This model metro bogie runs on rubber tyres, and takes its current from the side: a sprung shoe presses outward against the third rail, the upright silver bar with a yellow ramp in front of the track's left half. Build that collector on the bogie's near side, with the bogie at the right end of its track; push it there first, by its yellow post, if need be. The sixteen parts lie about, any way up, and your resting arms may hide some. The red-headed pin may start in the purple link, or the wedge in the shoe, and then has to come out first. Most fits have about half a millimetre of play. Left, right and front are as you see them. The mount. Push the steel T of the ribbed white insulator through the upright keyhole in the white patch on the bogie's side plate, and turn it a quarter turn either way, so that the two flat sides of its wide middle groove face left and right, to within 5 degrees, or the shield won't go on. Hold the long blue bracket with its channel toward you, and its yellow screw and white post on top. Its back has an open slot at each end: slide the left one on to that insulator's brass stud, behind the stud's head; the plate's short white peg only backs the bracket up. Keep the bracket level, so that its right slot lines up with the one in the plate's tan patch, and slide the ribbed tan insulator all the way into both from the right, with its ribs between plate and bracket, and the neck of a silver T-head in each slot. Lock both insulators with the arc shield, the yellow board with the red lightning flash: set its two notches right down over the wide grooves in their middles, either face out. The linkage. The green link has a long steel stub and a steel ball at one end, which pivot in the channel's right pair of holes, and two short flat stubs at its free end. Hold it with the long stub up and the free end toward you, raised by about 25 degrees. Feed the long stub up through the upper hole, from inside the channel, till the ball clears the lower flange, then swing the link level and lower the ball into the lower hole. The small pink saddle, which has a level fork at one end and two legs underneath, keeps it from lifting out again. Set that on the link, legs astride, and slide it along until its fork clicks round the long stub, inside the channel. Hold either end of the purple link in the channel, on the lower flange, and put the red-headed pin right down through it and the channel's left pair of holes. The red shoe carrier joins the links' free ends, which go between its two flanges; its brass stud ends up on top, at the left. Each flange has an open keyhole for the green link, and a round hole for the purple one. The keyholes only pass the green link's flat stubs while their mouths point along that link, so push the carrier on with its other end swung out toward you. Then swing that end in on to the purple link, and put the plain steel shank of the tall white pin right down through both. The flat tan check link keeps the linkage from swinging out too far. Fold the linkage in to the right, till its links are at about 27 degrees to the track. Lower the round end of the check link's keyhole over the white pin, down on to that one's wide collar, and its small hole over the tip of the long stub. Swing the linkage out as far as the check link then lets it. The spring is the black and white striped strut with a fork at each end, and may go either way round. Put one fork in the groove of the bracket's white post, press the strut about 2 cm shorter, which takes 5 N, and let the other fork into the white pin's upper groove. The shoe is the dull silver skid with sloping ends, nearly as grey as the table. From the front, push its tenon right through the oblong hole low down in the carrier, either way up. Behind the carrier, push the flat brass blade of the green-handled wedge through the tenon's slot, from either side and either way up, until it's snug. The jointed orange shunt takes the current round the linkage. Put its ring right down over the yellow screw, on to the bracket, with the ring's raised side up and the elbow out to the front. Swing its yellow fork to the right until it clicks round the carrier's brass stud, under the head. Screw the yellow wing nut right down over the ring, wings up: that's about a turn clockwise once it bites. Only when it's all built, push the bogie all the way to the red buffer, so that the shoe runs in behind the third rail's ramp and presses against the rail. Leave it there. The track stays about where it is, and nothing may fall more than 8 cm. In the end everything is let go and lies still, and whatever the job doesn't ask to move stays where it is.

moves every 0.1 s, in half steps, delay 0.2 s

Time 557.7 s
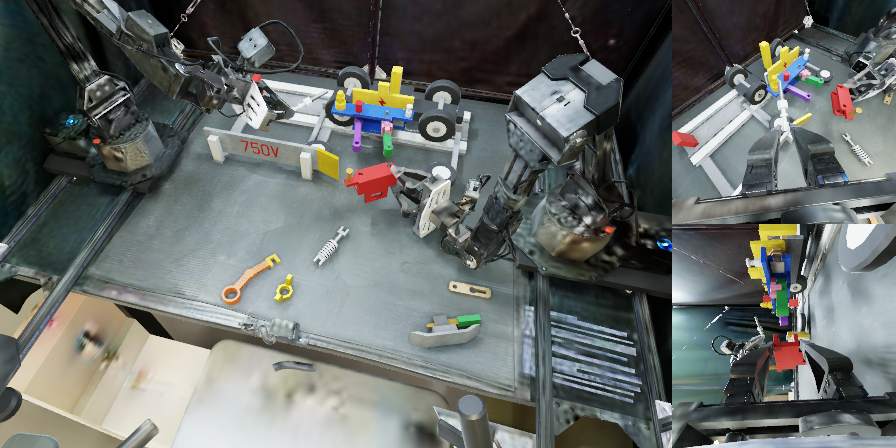C552 R524650392441498580500600503038 L475630414570557543552500414010

R509490528
R509490522
R509490520
R506490520
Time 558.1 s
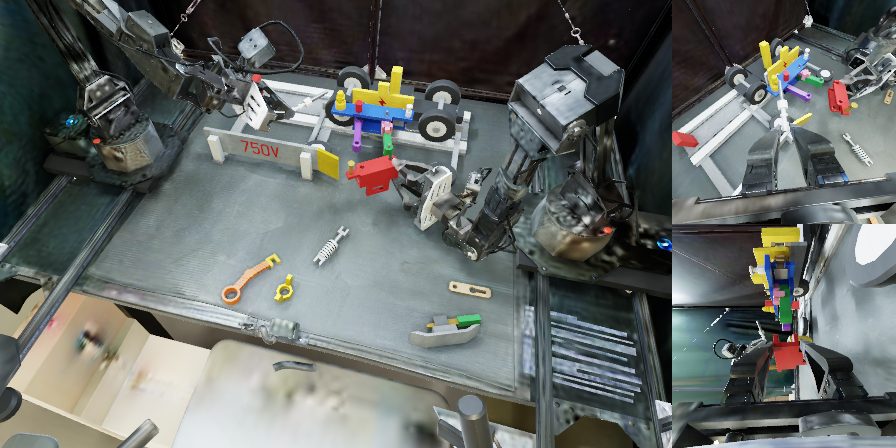C552 R525649396441498581500600503038 L475630414570557543552501414010

R508492521
R506496514
R503500506
R500506500
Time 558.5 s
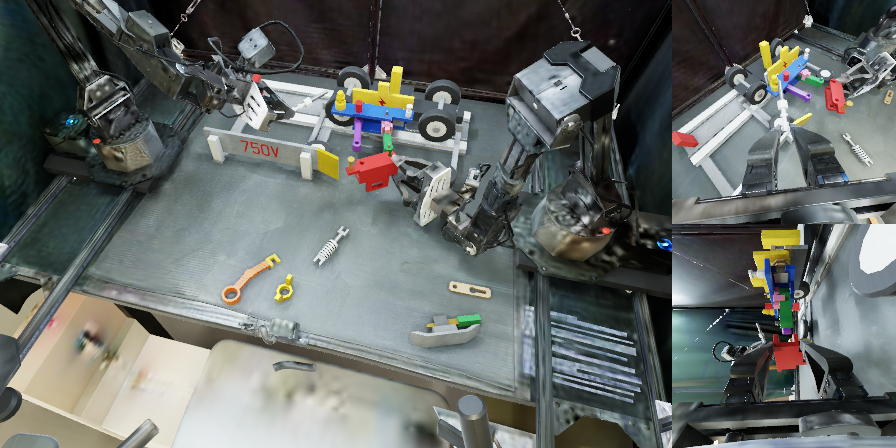C552 R525649398441497581500600503038 L475630414570557543552500414010

hold
hold
hold
R501496501
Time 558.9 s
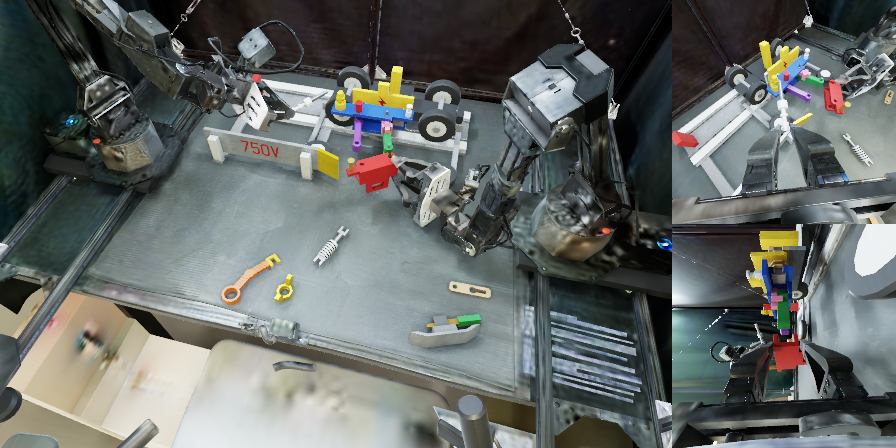C552 R525650398441498581501600503038 L475630414570557543552500415010

R499496501
hold
hold
hold
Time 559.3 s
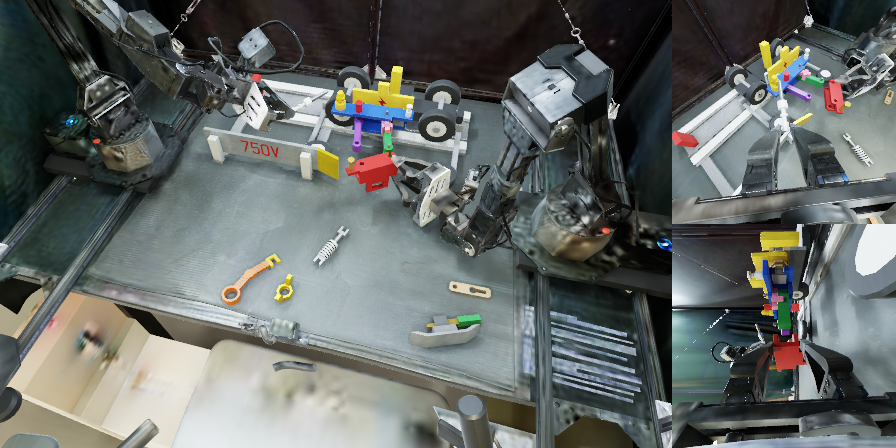C552 R525650398442497581500600503038 L475630414570557543552500415010

hold
R504496510500498497490
R507494515
R512492520
R513494521498500496490
R512496514
R510498510
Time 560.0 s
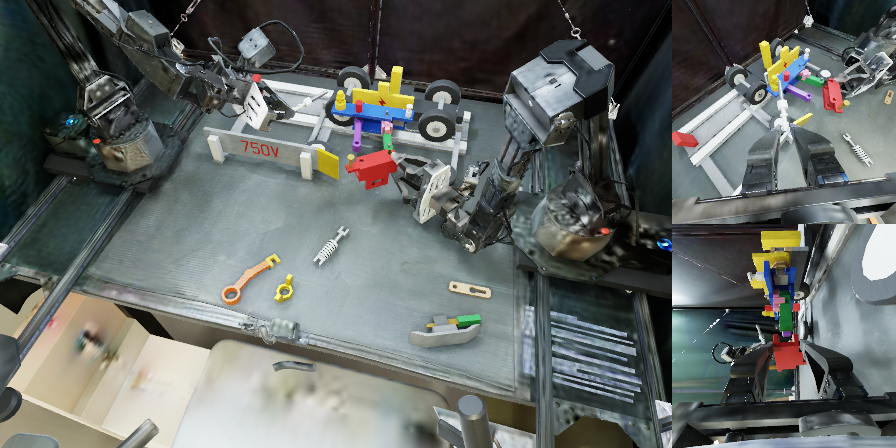C552 R525649400441498580500600503038 L475630414570557543552500415010

R503502503
R499506499
R494508497
R496506499
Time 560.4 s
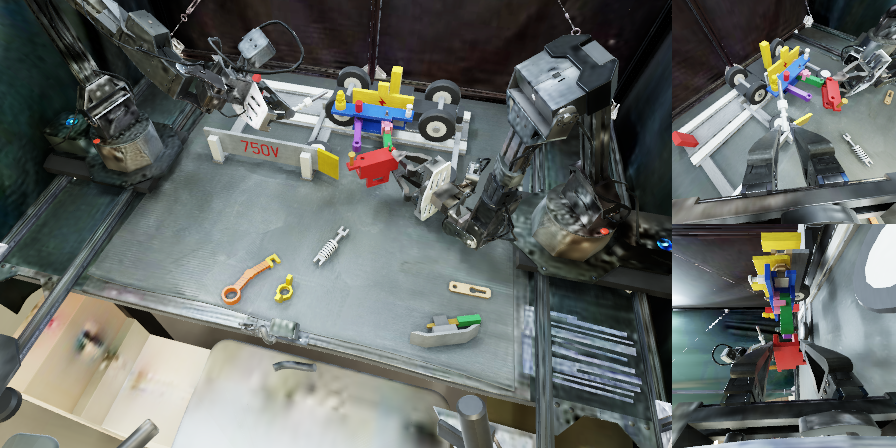C552 R525649401441498580501600503038 L475630414570557543552500415010

R499504499
R500504497
R501504499
hold
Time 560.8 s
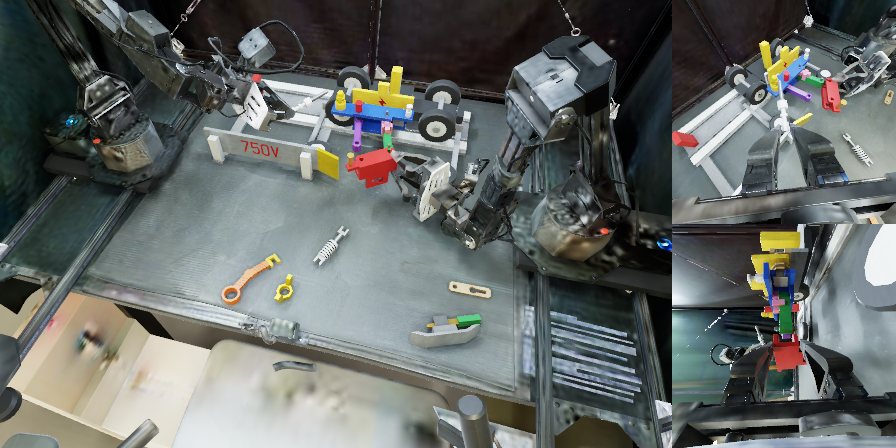C552 R525649401441499581501600503038 L475630414570557543552500415010

R499504499
R499504499
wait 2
R506504500500498497490
R511504503
R514506502501498496490
R514504502
R511502503
R503500500
R496500499501500501490
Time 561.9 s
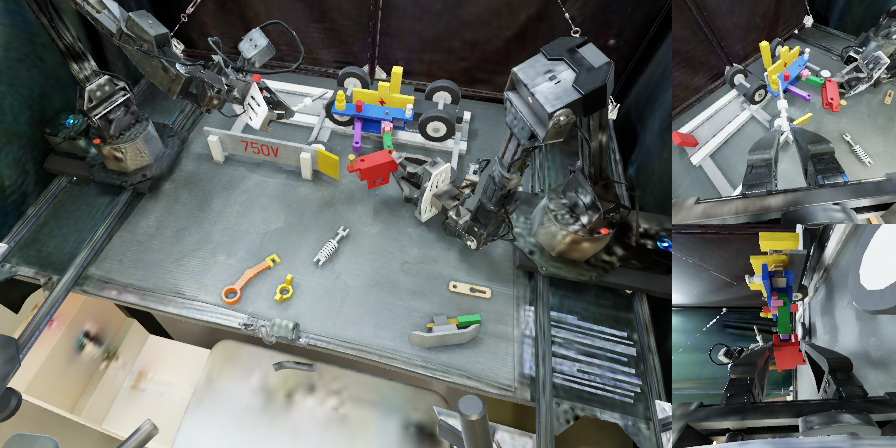C552 R525650401440499580502600503038 L475630414570557543552500415010

R494498500
hold
hold
hold
hold
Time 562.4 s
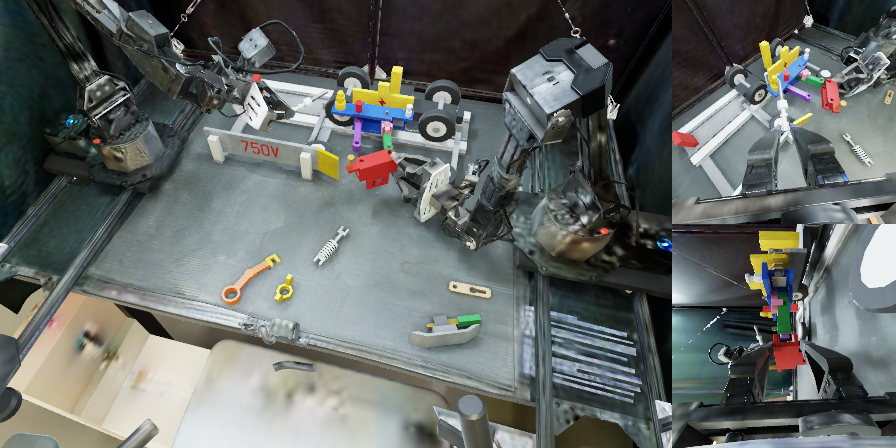C552 R525650400440498580502600503038 L475630414570557543552500415010

R507502504
R514502508501500496490
R514502508
R513502510
R510500510
R510498512
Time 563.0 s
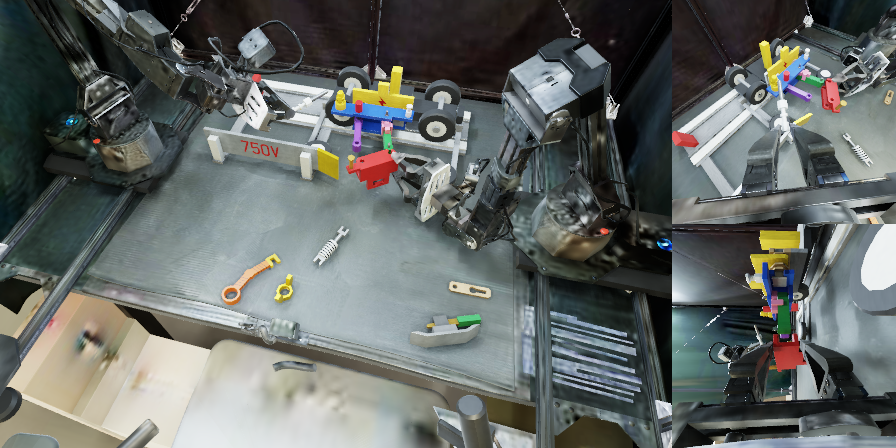C552 R525650401440498580502600504038 L475630414570557543552500415010

R510500512
R510498512
R510498512
R510498512
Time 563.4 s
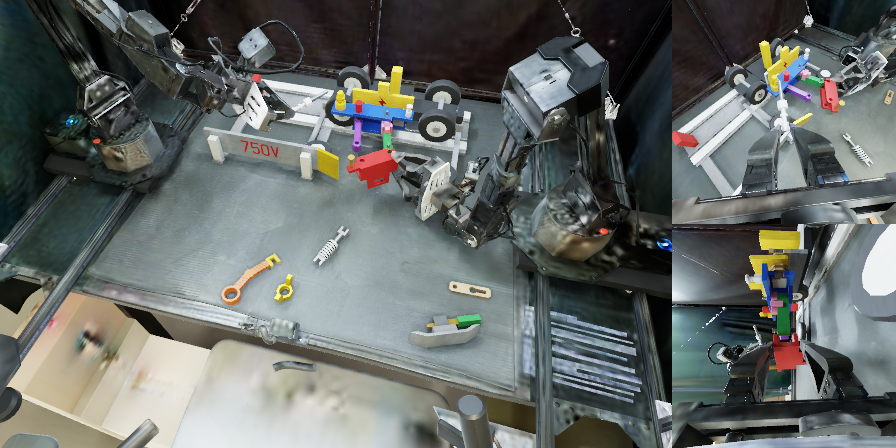C552 R525650401439499579503600504038 L475630414570557543552500415010

R510498515
R507496513499506501490
R504494510499506504490
R502494510499506504490
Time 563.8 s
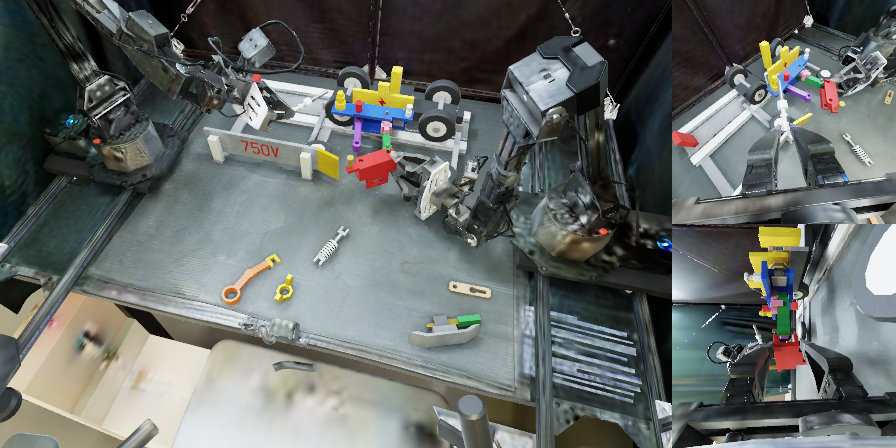C552 R524650401438499579503600504038 L475630414570557543552500415010

R503494511499506504490
R504496510499504504490
R504498510
R504498510
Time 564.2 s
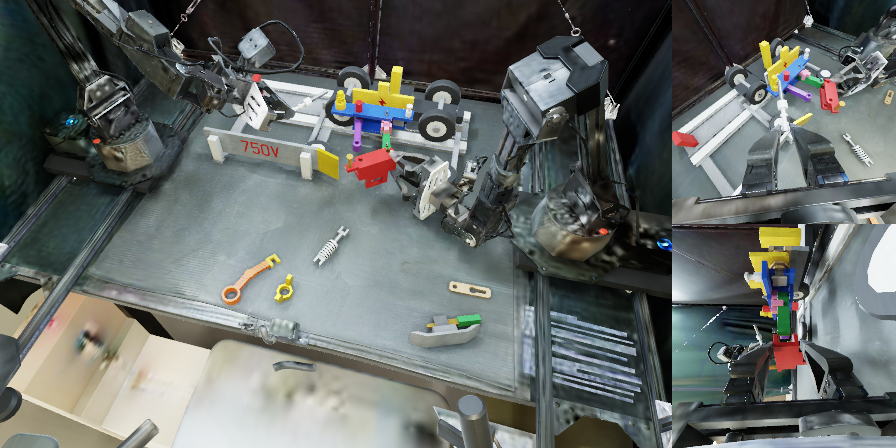C552 R524650402439498579502600504038 L475630414570557543552500415010

R504498510
R503498506
R503500506
R503498503
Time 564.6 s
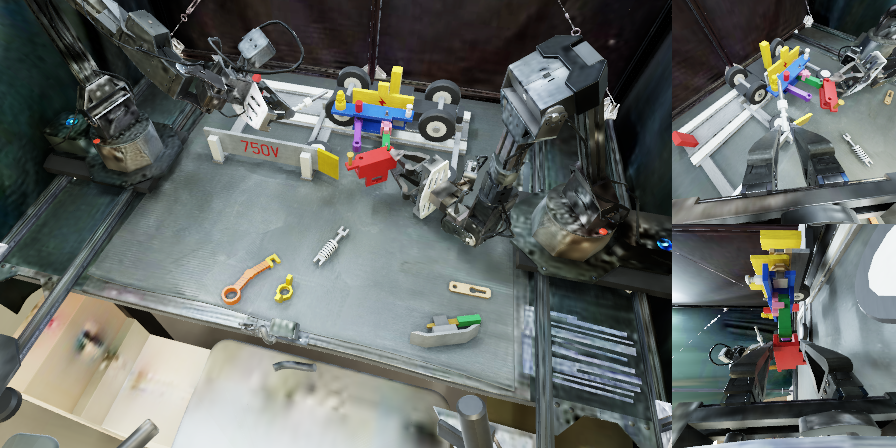C552 R524649402440498580501600504038 L475630414570557543552500415010

R504500504
R504498504
R504500504
R503498503
R502500504
R503498503
R504500504
R503500503
R503498503
R499490507497506503490
R495484511496512507490
R496484513497510506490
R503490517496508504490
R505494518497506503490
R505492521499506501490
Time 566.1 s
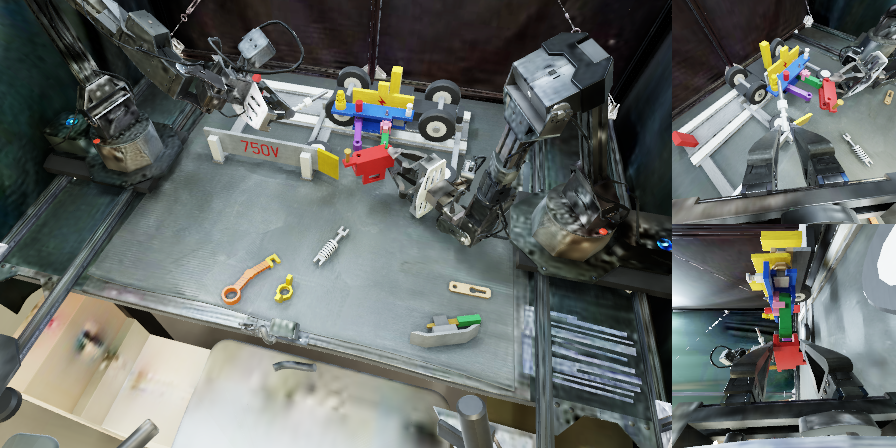C552 R523648402441498581500600503038 L475630414570557543552500415010

R505498518
R503504508500502500490
R503506503
hold
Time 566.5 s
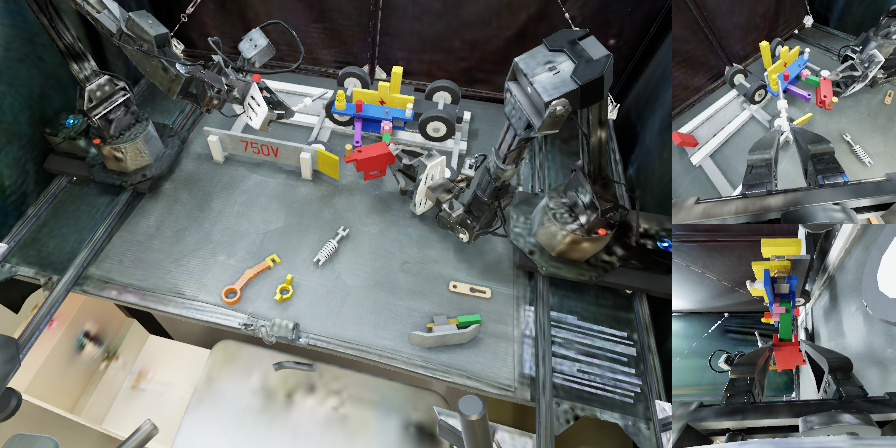C552 R524649405443498582501600503038 L475630414570557543552500415010

hold
hold
hold
hold
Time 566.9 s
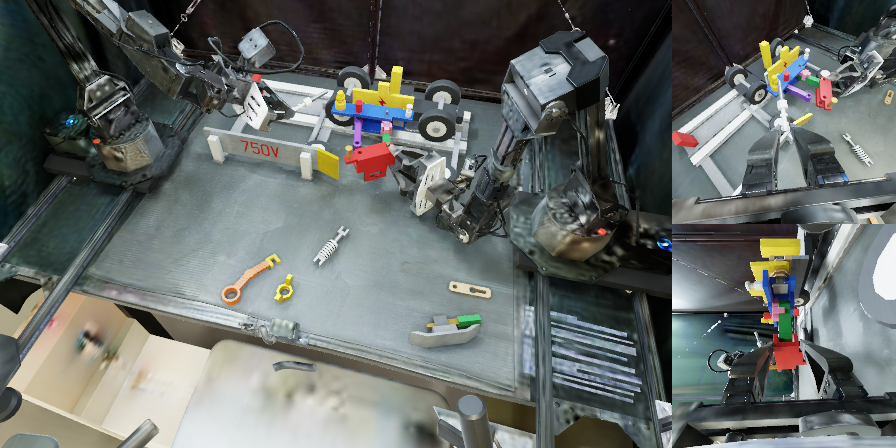C552 R524649405443498582501600503038 L475630414570557543552500415010

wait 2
R507500504500500497490
R510502507501500496490
R510502507
R509504505
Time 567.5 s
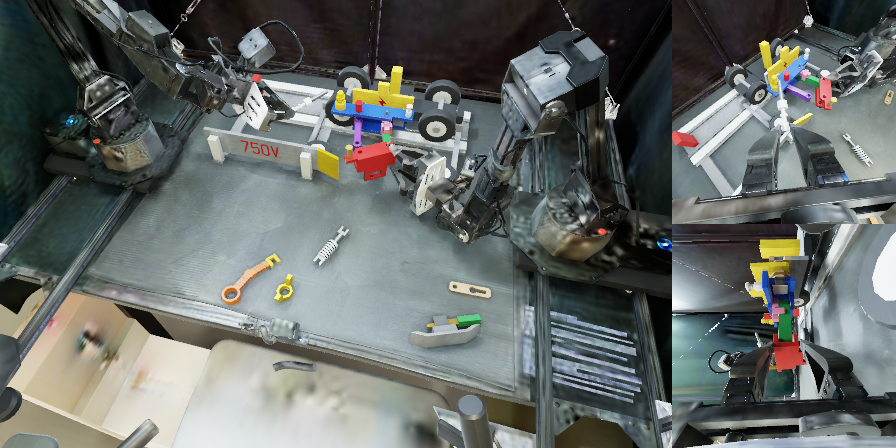C552 R524649405444498583501600502038 L475630414570557543552500415010

R504504504498500496490
R504502504
R504502504
R500498503500500500490
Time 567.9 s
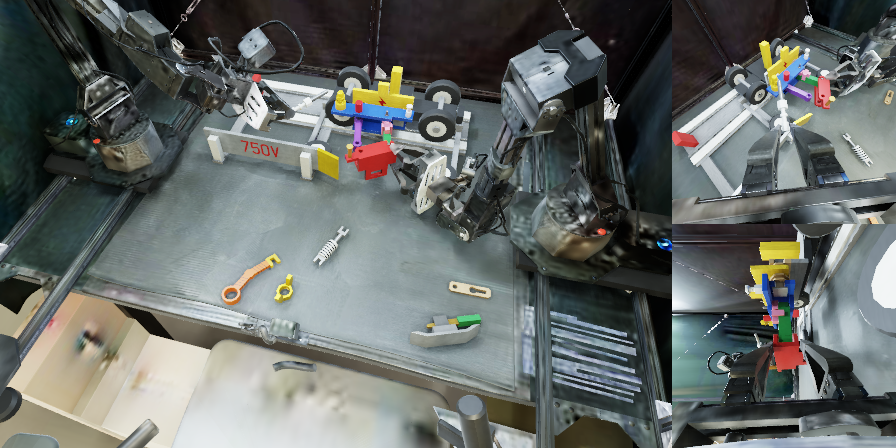C552 R524649406444499583501600502038 L475630414570557543552500415010

R496498502
R496498502
hold
hold
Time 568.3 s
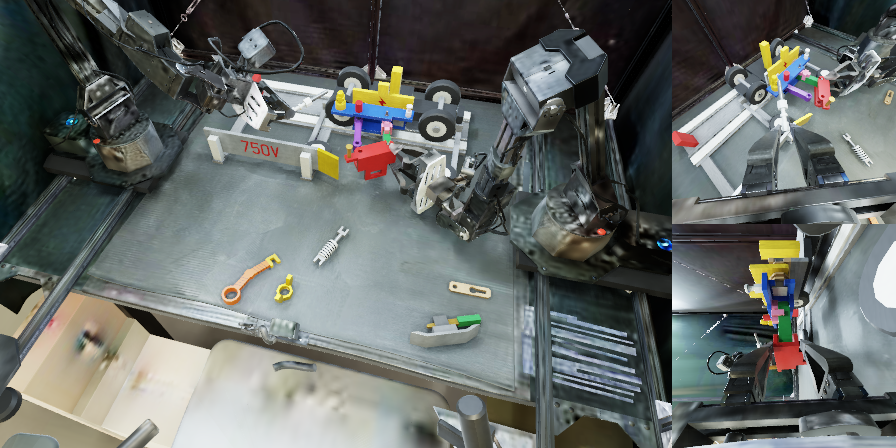C552 R524649406443499582501600502038 L475630414570557543552500415010

hold
hold
hold
hold
hold
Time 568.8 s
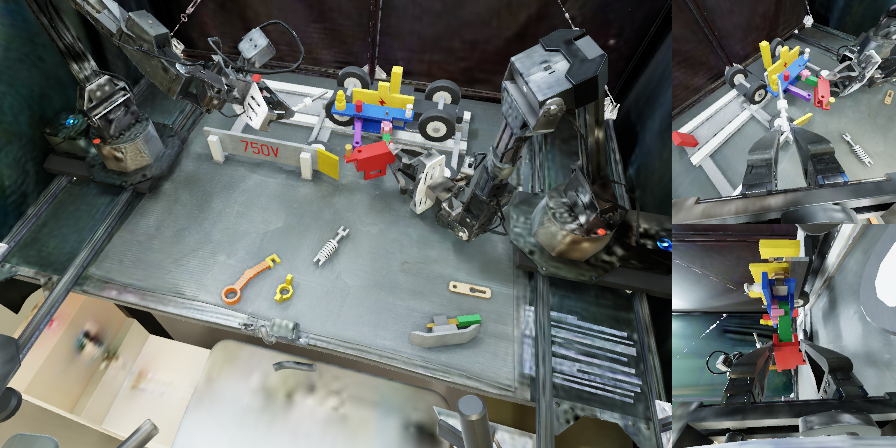C552 R524649406443499582502600502038 L475630414570557543552500415010

R496498496499504501490
R493500493499510501490
R491498492499514499490
R493500490499516499490
R494500492497516500490
R496500493497518500490
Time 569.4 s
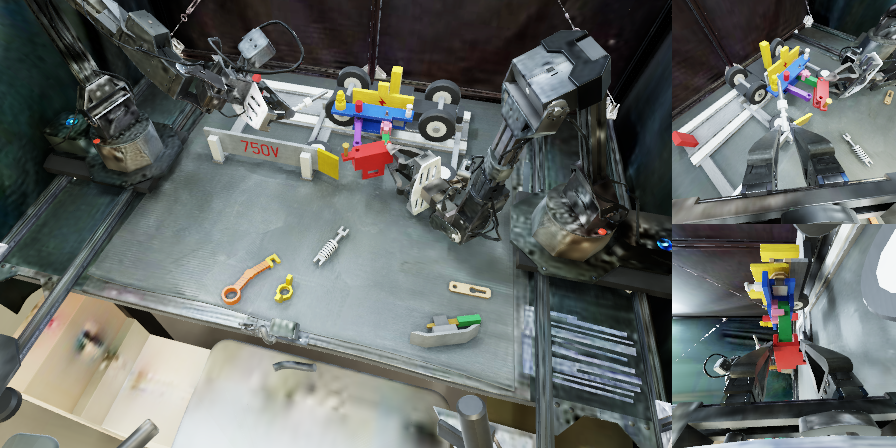C552 R523649406450500587503600502038 L475630414570557543552500415010

R494500492499518499490
R496502493499518499490
R494502494500516500490
R496504493500516500490
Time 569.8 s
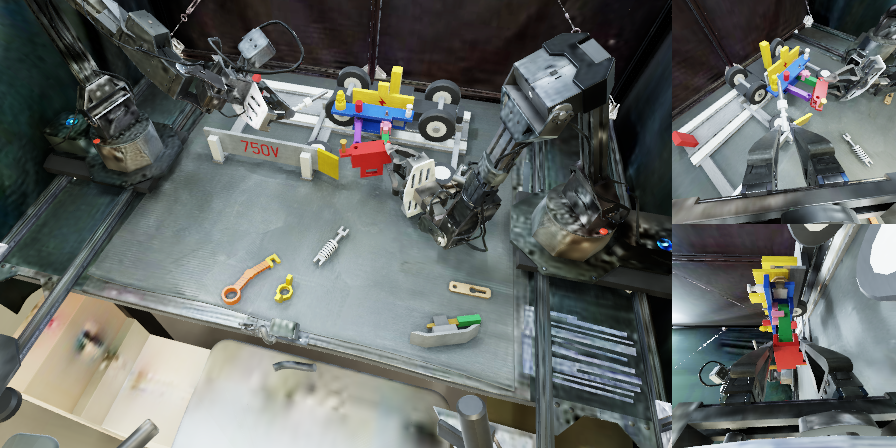C552 R523649406461501592504600500038 L475630414570557543552500415010

R497502492501516501490
R498502493501518501490
R497502492501518501490
R494500492501518501490
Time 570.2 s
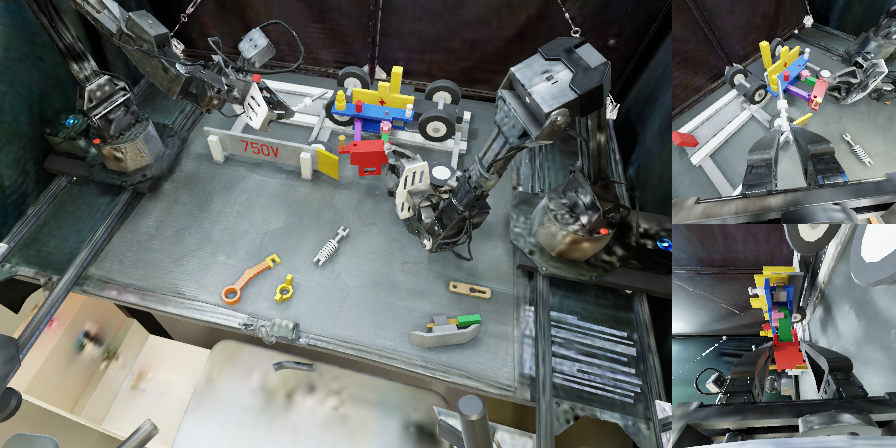C552 R522649406472501596503600500038 L475630414570557543552500415010

R496502496501518499490
R500500503501520499490
R499500501501520501490
R500500500501520501490
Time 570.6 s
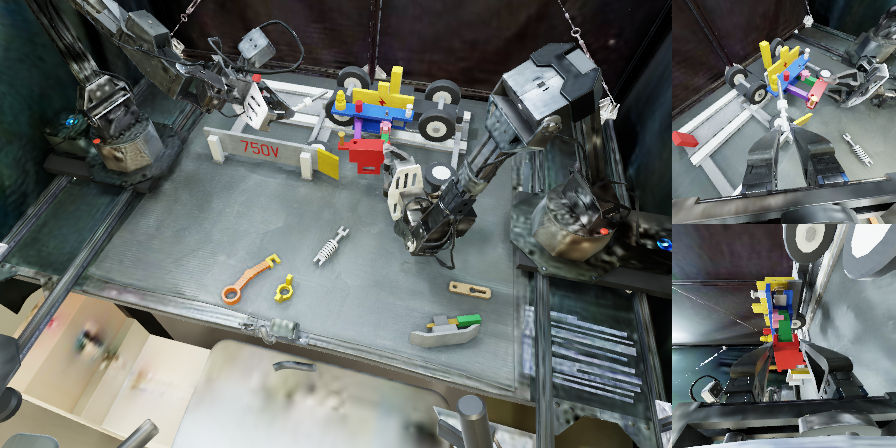C552 R522649405483501599503600500038 L475630414570557543552500415010

R499500499501518501490
R500500500501518501490
R500502500503512500490
R503504500503506497490
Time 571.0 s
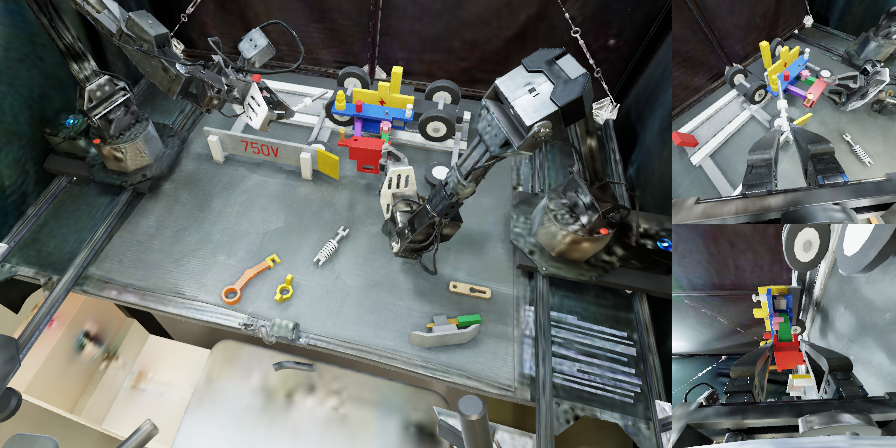C552 R522649405495501600502600499038 L475630414570557543552500415010

R501504501
hold
hold
hold
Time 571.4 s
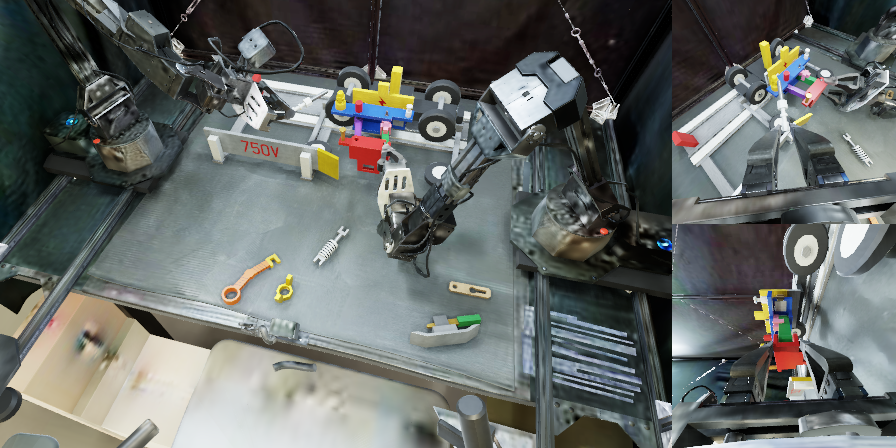C552 R522649405497500600503600500038 L475630414570557543552500415010

R501498496500498500490
R501494493
R501494493
R501492493
R501498496
R500502500
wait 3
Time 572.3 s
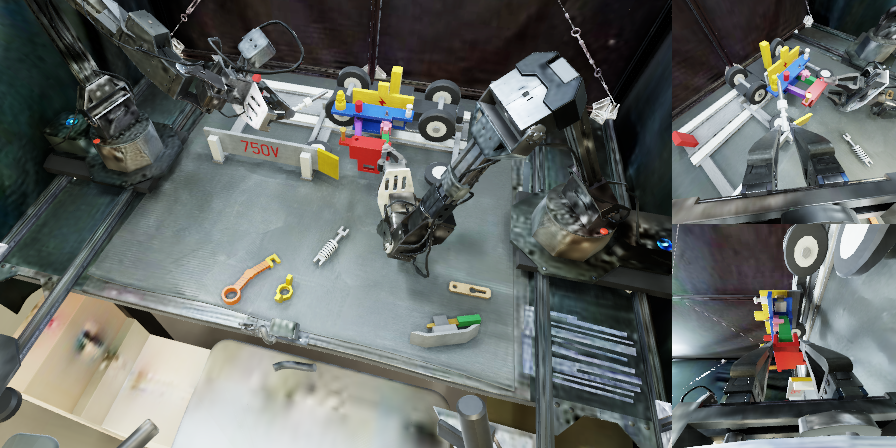C552 R522649405497500600503600500038 L475630414570557543552500415010

hold
hold
hold
hold
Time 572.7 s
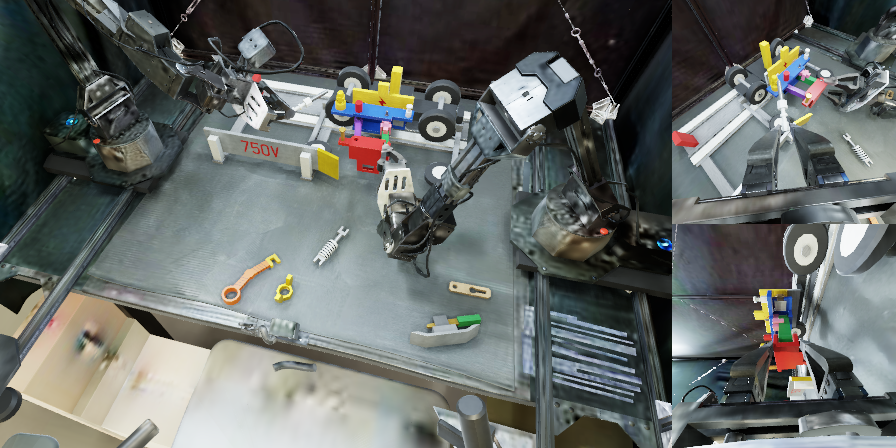C552 R522649405497500600503600500038 L475630414570557543552500415010

hold
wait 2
L501478473499502499491
L502456449498504496491
L494436422496502496491
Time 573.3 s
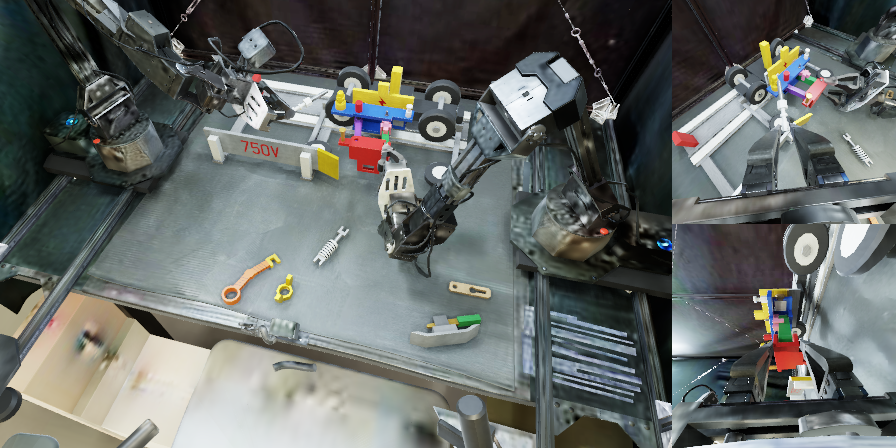C552 R522649405496500600503600500038 L475630414570557543552501415010

L484426410493498499491
L480454440482486508491
L484488474472474515491
L492520500464466521491
